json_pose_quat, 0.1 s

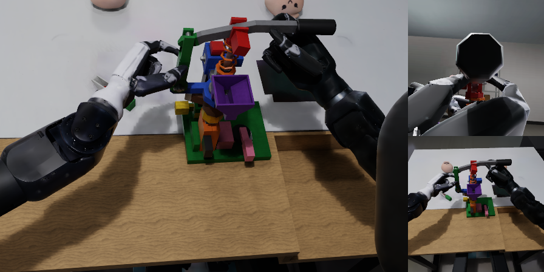R 518 -22 349, -3 84 55, 100 -1 7, 9, tips -4 100 166, -3 130 182, -16 93 120, -33 96 122, -55 97 120. L 517 107 265, 12 -99 -11, 99 12 7, 16, tips 0 114 157, 0 155 167, 8 104 106, 27 105 107, 46 109 110. Camera 3 195 849, 53 -16 -83, -9 -99 13
{"right": {"position": [0.518, -0.022, 0.349], "rotation": [0.607, -0.317, -0.355, -0.636], "gripper": 0.009, "thumb": [-0.004, 0.100, 0.166], "index": [-0.003, 0.130, 0.182], "middle": [-0.016, 0.093, 0.120], "ring": [-0.033, 0.096, 0.122], "little": [-0.055, 0.097, 0.120]}, "left": {"position": [0.517, 0.107, 0.265], "rotation": [0.514, 0.512, 0.542, -0.424], "gripper": 0.016, "thumb": [0.000, 0.114, 0.157], "index": [0.000, 0.155, 0.167], "middle": [0.008, 0.104, 0.106], "ring": [0.027, 0.105, 0.107], "little": [0.046, 0.109, 0.110]}}

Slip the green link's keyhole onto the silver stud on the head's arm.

{"right": {"position": [0.517, -0.021, 0.346], "rotation": [0.624, -0.289, -0.326, -0.648], "gripper": 0.003, "thumb": [-0.003, 0.100, 0.166], "index": [-0.003, 0.129, 0.181]}, "left": {"rotation": [0.514, 0.513, 0.541, -0.425], "gripper": 0.009}}
